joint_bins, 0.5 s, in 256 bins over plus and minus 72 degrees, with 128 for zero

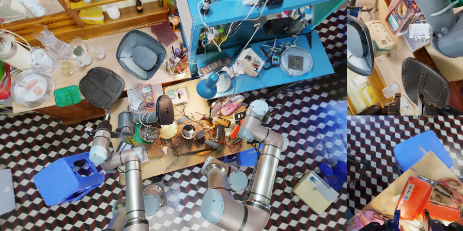R joints 49 -108 125 -109 -100 -91, 323 -425 200, -8 -15 -98, -78 63 -4, 37. L joints 88 -96 129 -174 -95 300, 555 359 296, 78 -10 -61, -49 50 -71, 30. Camera 258 53 1395, 17 -4 -98, -25 -97 0

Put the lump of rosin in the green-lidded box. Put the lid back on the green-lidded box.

136 136 137 115 125 125 112 153 171 109 92 105 119 86
